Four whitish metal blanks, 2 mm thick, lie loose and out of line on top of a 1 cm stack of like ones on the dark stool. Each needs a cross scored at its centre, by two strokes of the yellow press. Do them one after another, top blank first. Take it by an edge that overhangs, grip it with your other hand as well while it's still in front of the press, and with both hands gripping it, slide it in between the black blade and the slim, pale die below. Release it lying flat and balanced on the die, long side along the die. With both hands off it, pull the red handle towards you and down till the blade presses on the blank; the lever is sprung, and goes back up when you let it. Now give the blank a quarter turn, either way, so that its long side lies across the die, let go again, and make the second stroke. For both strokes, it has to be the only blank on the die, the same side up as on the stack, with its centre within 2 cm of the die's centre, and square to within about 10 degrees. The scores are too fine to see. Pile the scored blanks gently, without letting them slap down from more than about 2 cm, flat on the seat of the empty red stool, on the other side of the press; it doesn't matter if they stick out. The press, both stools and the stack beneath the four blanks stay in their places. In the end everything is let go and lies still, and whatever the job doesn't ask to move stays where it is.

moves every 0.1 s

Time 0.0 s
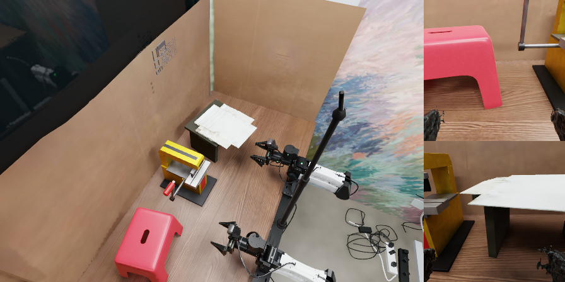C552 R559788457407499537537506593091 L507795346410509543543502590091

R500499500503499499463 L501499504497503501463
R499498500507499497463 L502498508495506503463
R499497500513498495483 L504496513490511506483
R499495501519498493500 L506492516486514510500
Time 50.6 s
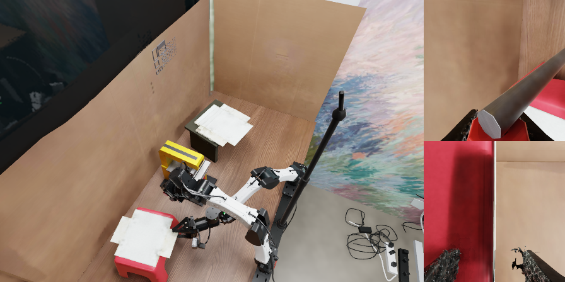C552 R459790344404500471500400500060 L450759382433565536558576471029

R510495500500499500533
R518491503500499500514
R529487512
R536472519
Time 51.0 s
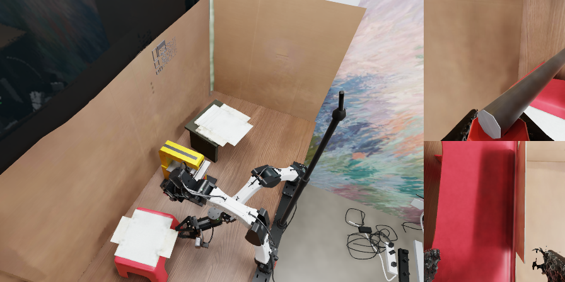C552 R464795347405505471496400497083 L450759382433565536558576471029

R536460519497500504500
R533460523497501504500
R532470528498501502500
R532480533
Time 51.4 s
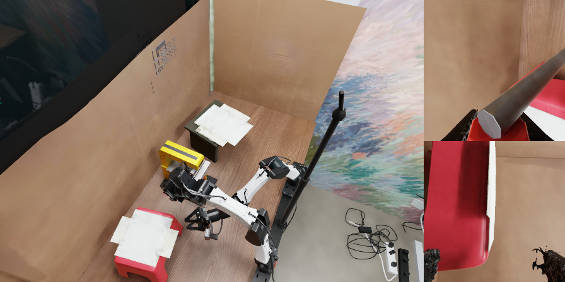C552 R474787354404503471498400498083 L450759382433565536558576471029

R531483536
R528482539498501501500
R528481539
R521482525
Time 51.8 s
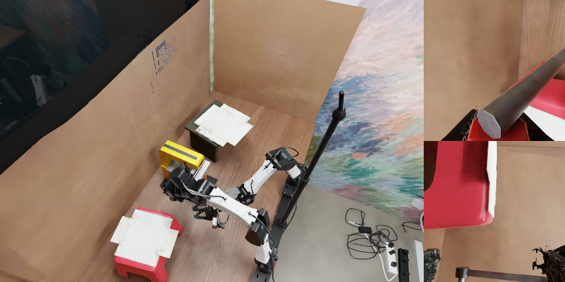C552 R482785367404504473497400497083 L450759382433565536558576471029

R521483524498500501500
R524486528
R527487536498501500500
R520485526
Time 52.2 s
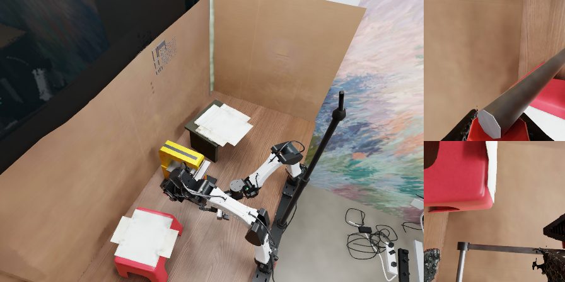C552 R488784377403506475495400497083 L450759382433565536558576471029

R520486525497500502500
R524489529498500501500
R528491536
R520488526
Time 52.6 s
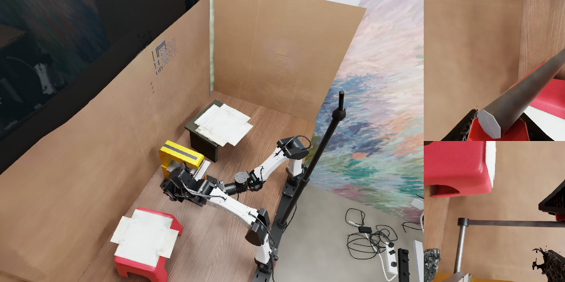C552 R493782387403505477495400497083 L450759382433565536558576471029

R521489523498500501500
R524493526
R529494534498501500500
R521494525
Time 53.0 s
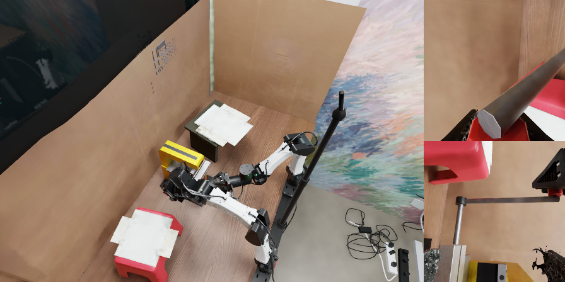C552 R499779397402504480496400498083 L450759382433565536558576471029

R522496523498500500500
R525500526499500499500
R529500534499502499500
R530497534
